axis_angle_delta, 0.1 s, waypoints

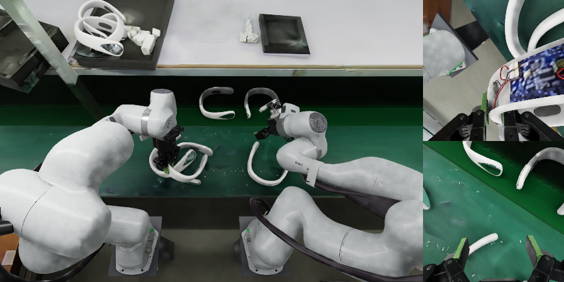R 440 -285 180, 43 32 -85, 60 -80 1, 88. L 240 132 191, -49 4 -87, 71 -57 -42, 20. Camera -102 -48 1116, 46 0 -89, 0 -100 0

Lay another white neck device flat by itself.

right position: 0.0 0.0 0.0; rotation: 0.63 -0.75 0.20 0.4; gripper: 8.8
left position: -0.3 1.7 2.7; rotation: -0.82 -0.51 0.25 0.4; gripper: 0.0
